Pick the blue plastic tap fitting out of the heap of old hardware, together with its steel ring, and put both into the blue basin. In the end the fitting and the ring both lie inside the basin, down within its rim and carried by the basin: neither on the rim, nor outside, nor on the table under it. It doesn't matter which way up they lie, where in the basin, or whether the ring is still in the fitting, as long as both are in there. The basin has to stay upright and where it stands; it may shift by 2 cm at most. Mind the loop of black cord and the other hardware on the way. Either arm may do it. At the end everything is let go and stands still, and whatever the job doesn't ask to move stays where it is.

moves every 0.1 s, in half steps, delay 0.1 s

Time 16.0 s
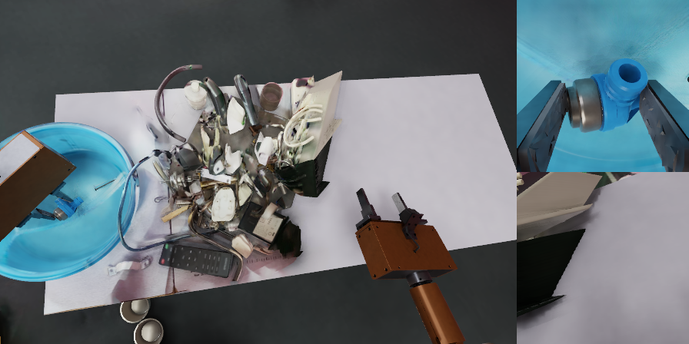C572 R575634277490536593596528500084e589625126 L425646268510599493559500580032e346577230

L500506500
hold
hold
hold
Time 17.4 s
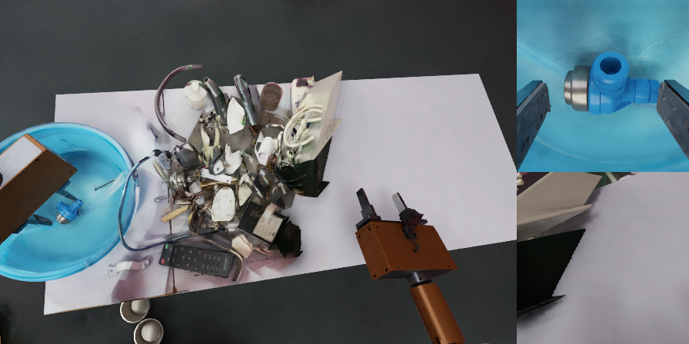C572 R575634277490536593596528500084e589625126 L424645267509599492560501580048e346576230

L495422507
L491414507
L491422509e499478510
L491434509e501484506
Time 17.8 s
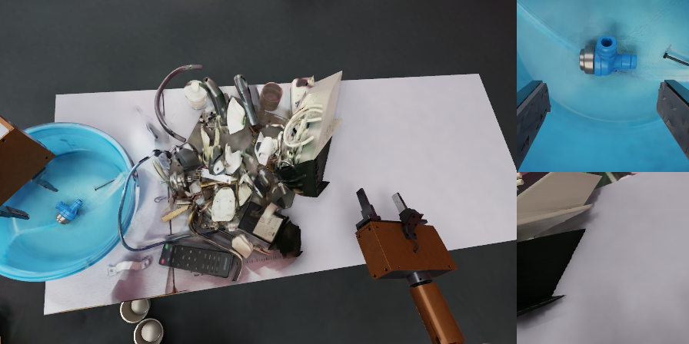C572 R575634277490536593596528500084e589625126 L423629269509599492560501580048e345570233

L493454505
L495468503
L498484502
L500494502
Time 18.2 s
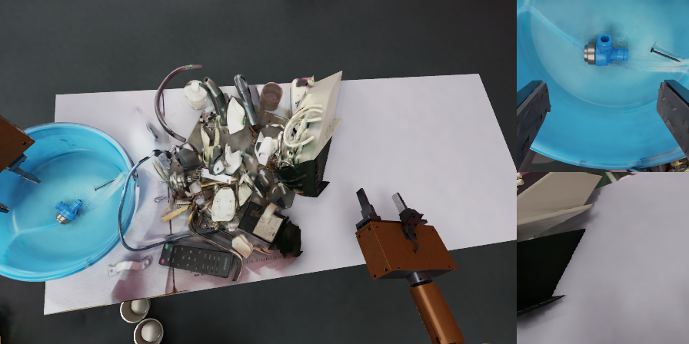C572 R575634277490536593596528500084e589625126 L422621270509599493560500580048e345567234

hold
hold
hold
hold
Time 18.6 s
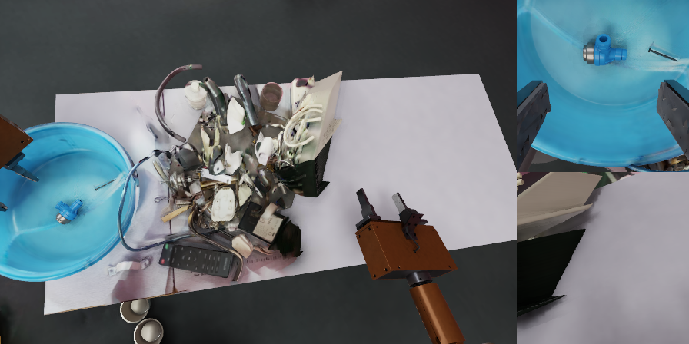C572 R575634277490536593596528500084e589625126 L422620270509599493560500580048e345567234

hold
hold
hold
hold
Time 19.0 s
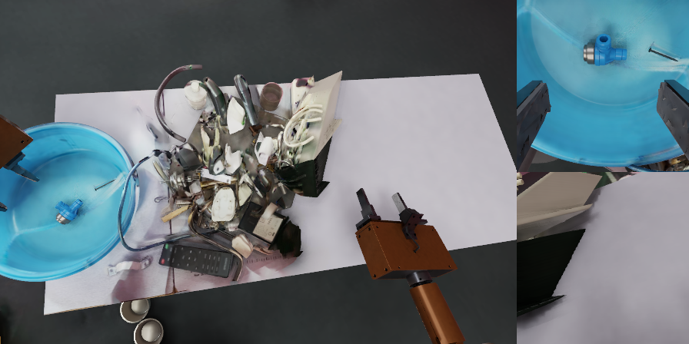C572 R575634277490536593596528500084e589625126 L422620270509599493560500580048e345567234

hold
hold
hold
hold
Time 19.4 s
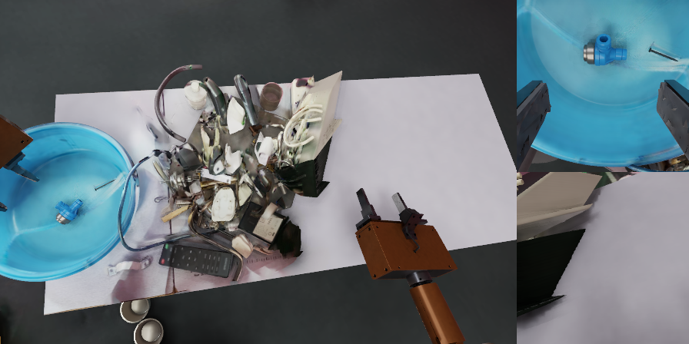C572 R575634277490536593596528500084e589625126 L422620270509599493560500580048e345567234

done
